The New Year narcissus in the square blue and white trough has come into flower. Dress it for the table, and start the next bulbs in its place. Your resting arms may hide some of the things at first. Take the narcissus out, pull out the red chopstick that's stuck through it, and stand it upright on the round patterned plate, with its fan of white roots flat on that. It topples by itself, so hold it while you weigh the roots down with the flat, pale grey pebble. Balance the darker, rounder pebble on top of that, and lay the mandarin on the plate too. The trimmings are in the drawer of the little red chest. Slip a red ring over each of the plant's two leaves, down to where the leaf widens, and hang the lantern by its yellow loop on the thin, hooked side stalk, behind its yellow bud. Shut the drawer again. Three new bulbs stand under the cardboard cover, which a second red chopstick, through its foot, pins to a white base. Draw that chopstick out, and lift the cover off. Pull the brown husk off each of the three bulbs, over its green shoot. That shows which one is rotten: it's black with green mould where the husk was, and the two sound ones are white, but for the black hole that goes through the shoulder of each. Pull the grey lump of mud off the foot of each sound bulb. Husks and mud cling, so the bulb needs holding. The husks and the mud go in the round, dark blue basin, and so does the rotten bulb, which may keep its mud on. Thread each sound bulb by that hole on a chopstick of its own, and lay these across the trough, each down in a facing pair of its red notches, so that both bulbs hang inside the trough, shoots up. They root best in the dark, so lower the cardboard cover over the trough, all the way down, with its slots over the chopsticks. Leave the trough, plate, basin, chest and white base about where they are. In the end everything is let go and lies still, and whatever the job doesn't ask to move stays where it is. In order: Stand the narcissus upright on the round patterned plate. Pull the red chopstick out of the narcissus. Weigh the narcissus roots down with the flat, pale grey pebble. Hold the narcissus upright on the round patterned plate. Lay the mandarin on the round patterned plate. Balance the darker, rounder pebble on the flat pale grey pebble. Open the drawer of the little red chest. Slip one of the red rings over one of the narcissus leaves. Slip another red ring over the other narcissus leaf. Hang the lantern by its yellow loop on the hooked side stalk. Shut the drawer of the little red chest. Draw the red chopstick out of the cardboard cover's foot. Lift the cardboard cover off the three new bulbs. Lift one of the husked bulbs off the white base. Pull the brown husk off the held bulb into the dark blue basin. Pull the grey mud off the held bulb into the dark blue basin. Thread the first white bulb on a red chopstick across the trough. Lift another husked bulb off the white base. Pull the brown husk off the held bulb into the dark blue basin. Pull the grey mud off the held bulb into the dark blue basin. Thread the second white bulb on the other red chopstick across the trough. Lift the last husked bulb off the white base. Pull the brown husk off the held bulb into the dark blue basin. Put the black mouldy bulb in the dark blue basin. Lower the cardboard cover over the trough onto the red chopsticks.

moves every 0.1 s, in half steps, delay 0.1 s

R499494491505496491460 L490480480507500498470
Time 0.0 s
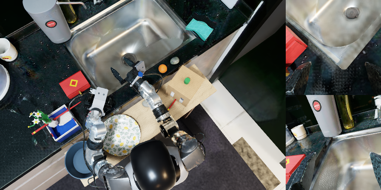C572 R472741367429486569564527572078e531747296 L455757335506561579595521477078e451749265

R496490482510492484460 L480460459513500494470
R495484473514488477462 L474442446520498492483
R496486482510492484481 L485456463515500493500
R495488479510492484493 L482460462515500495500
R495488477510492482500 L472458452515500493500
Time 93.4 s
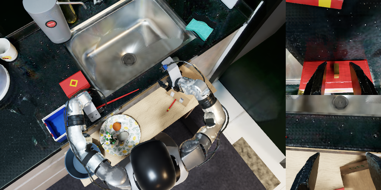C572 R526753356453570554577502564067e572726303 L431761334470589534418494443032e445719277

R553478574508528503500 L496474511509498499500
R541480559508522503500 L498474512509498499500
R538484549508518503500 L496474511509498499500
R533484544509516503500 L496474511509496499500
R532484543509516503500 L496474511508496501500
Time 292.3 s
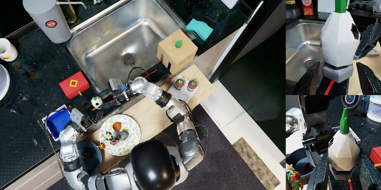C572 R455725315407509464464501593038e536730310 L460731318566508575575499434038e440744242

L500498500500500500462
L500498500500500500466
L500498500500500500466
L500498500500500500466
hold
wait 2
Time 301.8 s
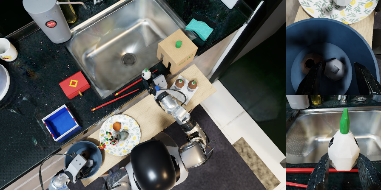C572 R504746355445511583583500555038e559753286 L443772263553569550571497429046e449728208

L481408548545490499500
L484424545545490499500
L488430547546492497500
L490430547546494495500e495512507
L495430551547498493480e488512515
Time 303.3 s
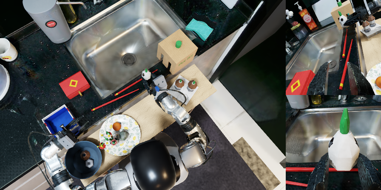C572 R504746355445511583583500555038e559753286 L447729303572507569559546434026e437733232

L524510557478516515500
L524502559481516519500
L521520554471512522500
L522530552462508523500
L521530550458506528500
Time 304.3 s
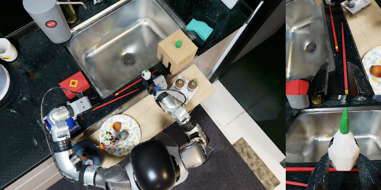C572 R504746355445511583583500555038e559753286 L457736322569559543538521410026e435723259

L492542510462492531500e508462532
L490548505462492531500
L483554500464492530500
L481546500472494526500
L481536500479494524500
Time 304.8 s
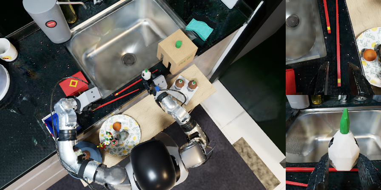C572 R504746355445511583583500555038e559753286 L455747322555579527539505408026e437719265

L485524501485496520500e507478515
L489514502488496517500e506476513
L492510504492498512500
L495510502492498510500
L495504507495500509500
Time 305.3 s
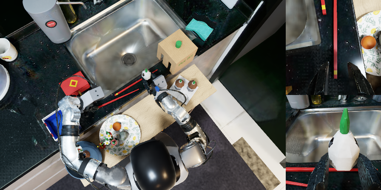C572 R504746355445511583583500555038e559753286 L453754321546587518540497409026e438717267

L494502506496500511500
L491502507496500511500
L493494508499500510500e504478506
L495490509502500507500e504476506
L501486509
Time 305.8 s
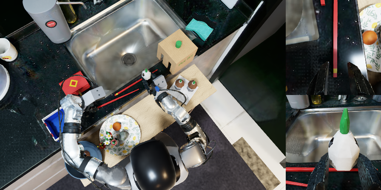C572 R504746355445511583583500555038e559753286 L451756320541590514541495409026e439716269

L502490507
L501484509
L500484511505500504500
L500482511505500504500
L500482511506500502500
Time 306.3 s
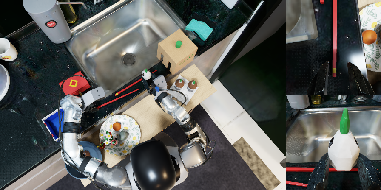C572 R504746355445511583583500555038e559753286 L451757320542590513542493410026e439715269

L502482511506502502500
L502484511506502502500
L502484511506502502500
L500484511506502502500
L500484511506502502500
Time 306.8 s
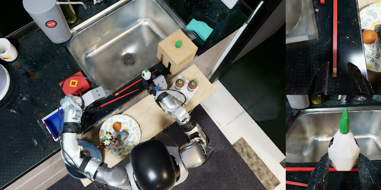C572 R504746355445511583583500555038e559753286 L451757320542590513542494409026e439715269

L503484510505502504500
L503484510505500504500
L503484510505500504500
L500484511506500502500
L500484511506502502500
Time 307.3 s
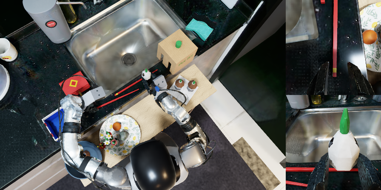C572 R504746355445511583583500555038e559753286 L451757320541590513542494410026e439715269

L500482511506502502500
L501484509506502502500
L501484509506500502500
L502484511506500502500
L500484511
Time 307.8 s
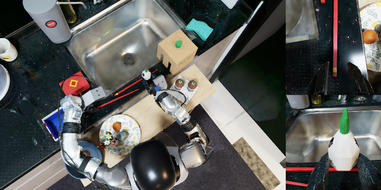C572 R504746355445511583583500555038e559753286 L451757320542590513542494410026e439715268

L500484511
L503484510506502502500
L503484510505502504500
L503484510506502502500
L500484511
L500484511506502502500
L501484509
L503484510
L503484510
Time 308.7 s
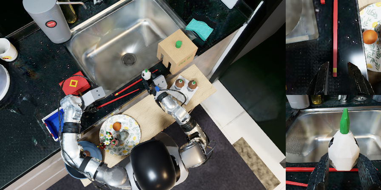C572 R504746355445511583583500555038e559753286 L451757320542590513542494409026e439715268

L500484511
L500484511
L500484511
L503484510
L503484510
L502488507
L499488508
L499488508
L499488508
L502488507
L502488507
L502488507
L499488508
L505502510
L509512510
L511516510
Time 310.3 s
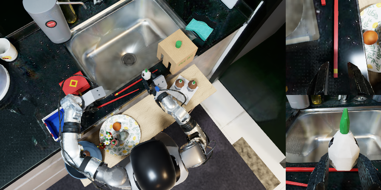C572 R504746355445511583583500555038e559753286 L452758321541590514542495409026e439715269

L509512510
L507510509
L506510508
L506508508
L506506508
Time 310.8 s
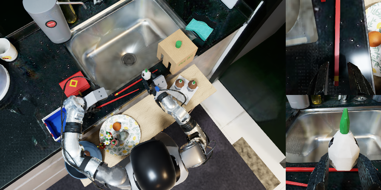C572 R504746355445511583583500555038e559753286 L453763321541590514542495409026e439717269

L504506508e501492503
L504504506e501490503
L502500505
hold
hold
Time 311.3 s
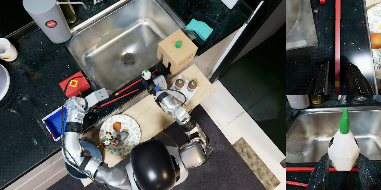C572 R504746355445511583583500555038e559753286 L453764322542590515541496409026e439717269

hold
L501500503501500503474
L501500503501500503474
L503500499497500501488
hold
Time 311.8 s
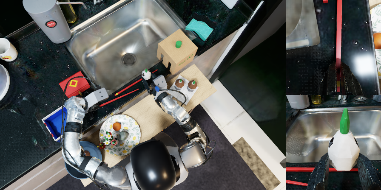C572 R504746355445511583583500555038e559753286 L453764322541590517542498409005e439717269

hold
hold
hold
hold
hold
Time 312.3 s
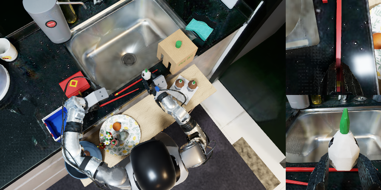C572 R504746355445511583583500555038e559753286 L453764322541590516542497409005e439716269

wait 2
L494480498
L491462495
L489426494505492504496
L492402493508486507496
L506390489511480506496
